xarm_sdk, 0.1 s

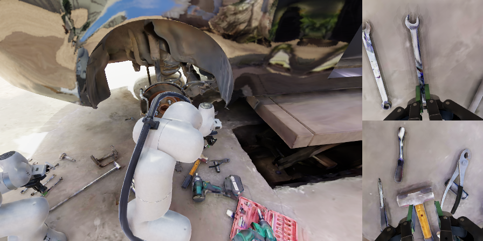R 547 -517 169, 13 -10 -99, -57 -82 1, 38. L 260 461 30, 1 0 -100, -33 -94 0, 8. Camera -244 -368 980, 79 2 -61, 2 -100 0
right.set_servo_cartesian([547.1, -517.2, 169.2, 179.5, -9.6, -34.4])
right.set_gripper_position(369)
left.set_servo_cartesian([260.3, 460.9, 30.2, -180.0, -0.8, -19.2])
left.set_gripper_position(82)

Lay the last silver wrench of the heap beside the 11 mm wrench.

right.set_servo_cartesian([547.1, -517.1, 169.2, 179.5, -9.6, -34.4])
right.set_gripper_position(365)
left.set_servo_cartesian([261.4, 461.6, 21.7, -180.0, -0.9, -19.2])
left.set_gripper_position(0)
